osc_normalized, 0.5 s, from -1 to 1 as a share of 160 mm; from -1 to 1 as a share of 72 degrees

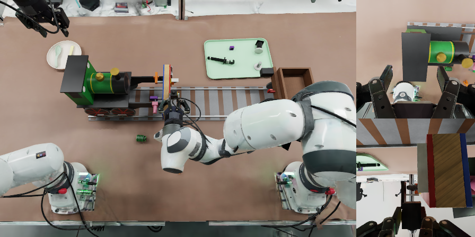R 331 47 197, 96 -1 -27, 0 100 -1, 31. L 444 451 457, 0 0 -100, 3 -100 0, 70. Camera -92 21 1039, 35 1 -94, 0 -100 -1

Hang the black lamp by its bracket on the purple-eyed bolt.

[0.003, 0.068, -0.001, 0.000, 0.000, 0.000, 0.99, 0.000, 0.000, 0.000, 0.000, 0.000, 0.000, -0.64]
